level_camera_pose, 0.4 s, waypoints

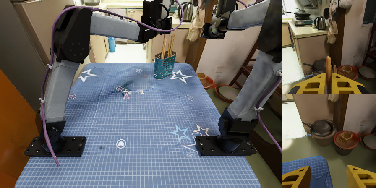R 371 211 746, 19 42 89, 98 1 -21, 39. L 123 147 715, 45 1 89, 89 0 -45, 3. Camera 478, 0 66 76, 100 0 0
R593553436519542589598501479039 L531537429545501589589500455003

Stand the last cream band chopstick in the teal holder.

R593553436519542589598501479040 L531552433546505589589495454000
